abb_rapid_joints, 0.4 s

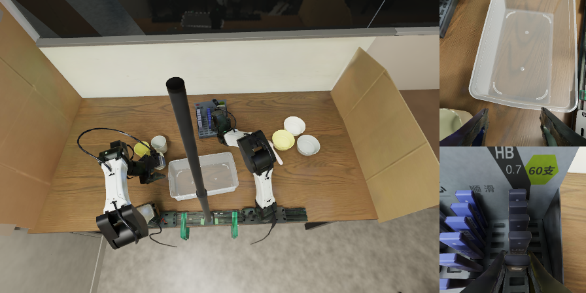R joints 26 116 68 14 18 11, 509 -65 87, 83 6 -55, 8 -100 1, 18. L joints 20 63 54 -83 42 96, 173 195 181, 19 -64 -75, -96 -28 0, 50. Camera -166 -43 1007, 48 -2 -88, -4 -100 0
T_ROB_R: MoveAbsJ [26.4,116.3,68.0,13.8,18.0,10.5], vmax, fine, tool0;
T_ROB_R: g_MoveTo 18.0;
T_ROB_L: MoveAbsJ [19.6,63.4,53.7,-83.0,41.9,95.8], vmax, fine, tool0;
T_ROB_L: g_MoveTo 49.5;

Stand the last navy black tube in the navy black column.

T_ROB_R: MoveAbsJ [26.5,116.2,68.1,13.5,18.0,10.7], vmax, fine, tool0;
T_ROB_R: g_MoveTo 39.0;
T_ROB_L: g_MoveTo 50.4;
